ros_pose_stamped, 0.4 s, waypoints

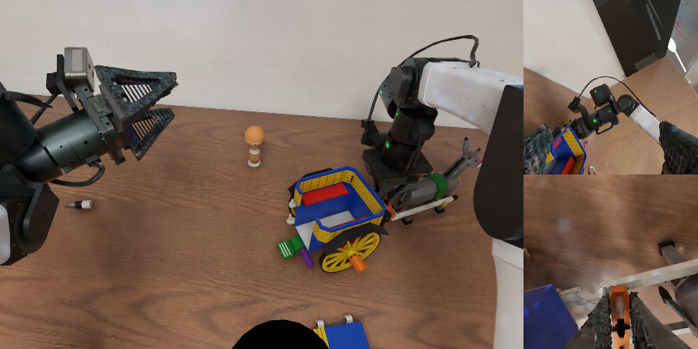R 433 -204 77, -1 -1 -100, 24 -97 1, 12. L 340 155 314, 68 -73 10, -41 -26 87, 77. Camera -25 2 567, 70 4 -71, 9 -100 3
right_pose: {position: {x: 0.4330, y: -0.2043, z: 0.0771}, orientation: {x: 0.993, y: 0.120, z: -0.004, w: 0.005}}
right_gripper: {position: 0.0122}
left_pose: {position: {x: 0.3402, y: 0.1549, z: 0.3144}, orientation: {x: 0.665, y: 0.083, z: 0.436, w: 0.601}}
left_gripper: {position: 0.0774}

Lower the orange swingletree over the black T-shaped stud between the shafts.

right_pose: {position: {x: 0.4319, y: -0.1984, z: 0.0781}, orientation: {x: 0.969, y: 0.246, z: -0.003, w: 0.005}}
right_gripper: {position: 0.0000}
left_pose: {position: {x: 0.3399, y: 0.1548, z: 0.3154}, orientation: {x: 0.663, y: 0.083, z: 0.437, w: 0.602}}
left_gripper: {position: 0.0779}
